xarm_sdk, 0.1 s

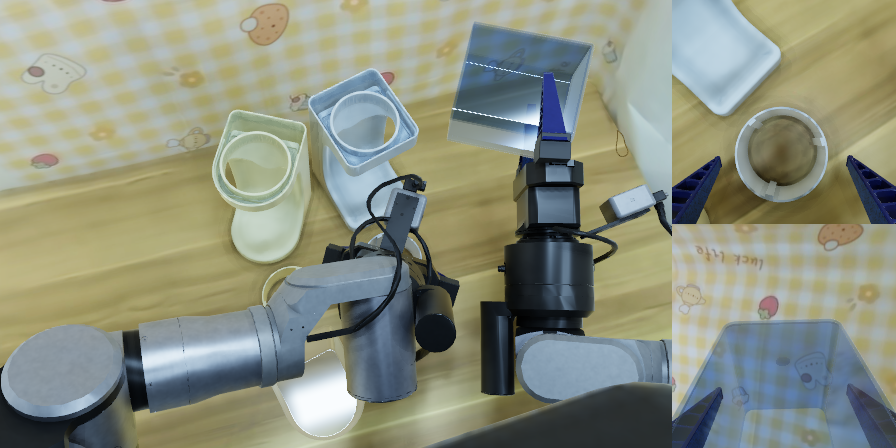R 438 -301 285, 90 -38 24, 17 -20 -97, 96. L 373 -128 65, 45 -32 -84, -57 -82 0, 103. Camera 155 24 867, 34 -11 -93, -31 -95 0
right.set_servo_cartesian([438.4, -301.5, 285.0, -76.3, -6.6, -114.4])
right.set_gripper_position(791)
left.set_servo_cartesian([372.7, -128.3, 65.2, -180.0, -33.4, -35.0])
left.set_gripper_position(847)

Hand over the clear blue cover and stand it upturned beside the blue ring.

right.set_servo_cartesian([438.6, -301.5, 285.1, -76.3, -6.6, -114.3])
right.set_gripper_position(644)
left.set_servo_cartesian([371.8, -128.2, 72.8, -180.1, -33.4, -34.8])
left.set_gripper_position(850)
